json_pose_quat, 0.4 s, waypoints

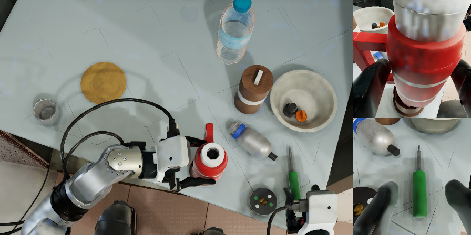R 247 -248 50, 84 18 -51, 20 -98 -1, 43. L 262 -58 126, 21 -90 -38, -97 -24 4, 59. Camera 87 -28 937, 30 4 -95, 15 -99 0
{"right": {"position": [0.247, -0.248, 0.050], "rotation": [0.054, -0.864, -0.085, -0.494], "gripper": 0.043}, "left": {"position": [0.262, -0.058, 0.126], "rotation": [0.354, 0.661, -0.502, 0.431], "gripper": 0.059}}

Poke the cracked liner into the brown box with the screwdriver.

{"right": {"gripper": 0.042}, "left": {"position": [0.266, -0.055, 0.132], "rotation": [0.347, 0.660, -0.496, 0.445], "gripper": 0.046}}
